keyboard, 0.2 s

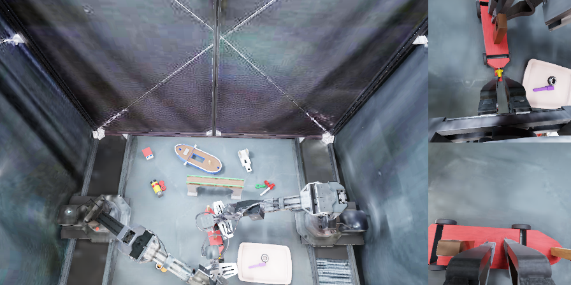R 8 1208 193, -49 86 -15, -30 -1 95, 9. L 41 1223 60, 10 84 53, 96 -22 18, 9. Camera 1251, 1 90 44, 100 -1 0

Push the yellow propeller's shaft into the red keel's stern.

R> x1 L> x9
